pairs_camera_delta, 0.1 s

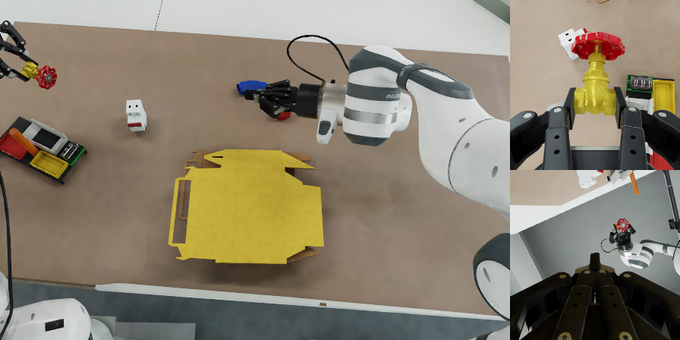R -11 -173 902, -95 -15 26, -30 65 -70, 0. L -526 -231 909, 62 47 63, -34 88 -32, 39. Camera 965, 2 -43 -90

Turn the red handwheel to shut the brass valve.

R: position x=+6 y=-1 z=-6 rotation rx=+7.0 ry=+3.2 rz=-4.5 | L: position x=-49 y=+9 z=+14 rotation rx=-2.5 ry=-0.1 rz=+1.7 grip=-39
